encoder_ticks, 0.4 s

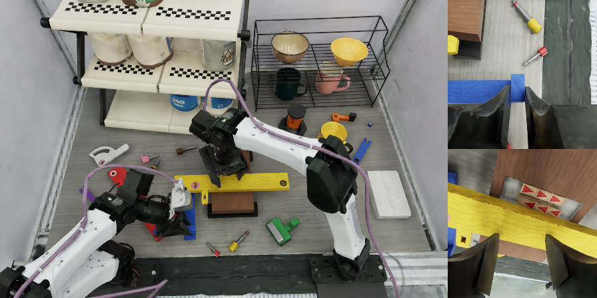R joints 52 118 103 -69 6 31, 237 12 105, 15 5 -99, 36 -93 1, 56. L joints -25 48 23 -34 51 40, 102 125 84, -4 -84 -53, -98 -7 19, 16. Camera -193 21 953, 53 0 -85, -2 -100 -1
2644,3387,3222,1263,2119,2405,56,1759,2591,2305,1666,2629,2502,16

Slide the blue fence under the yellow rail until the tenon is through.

2644,3387,3222,1263,2119,2405,56,1760,2755,2396,1809,2665,2502,0
